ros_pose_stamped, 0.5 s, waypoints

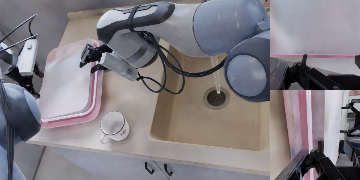R 673 296 104, 14 87 -47, 7 46 89, 46. L 695 509 56, 1 -12 -99, -99 15 -2, 88. Camera 7 -13 856, 55 17 -81, -16 -94 -31
right_pose: {position: {x: 0.6726, y: 0.2963, z: 0.1040}, orientation: {x: 0.067, y: 0.853, z: 0.515, w: 0.043}}
right_gripper: {position: 0.0459}
left_pose: {position: {x: 0.6954, y: 0.5089, z: 0.0558}, orientation: {x: 0.651, y: -0.756, z: 0.047, w: 0.037}}
left_gripper: {position: 0.0880}

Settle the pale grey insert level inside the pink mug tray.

right_pose: {position: {x: 0.6663, y: 0.3267, z: 0.0868}, orientation: {x: 0.077, y: 0.842, z: 0.532, w: 0.037}}
right_gripper: {position: 0.0457}
left_pose: {position: {x: 0.6962, y: 0.4740, z: 0.0601}, orientation: {x: 0.645, y: -0.761, z: 0.041, w: 0.064}}
left_gripper: {position: 0.0878}
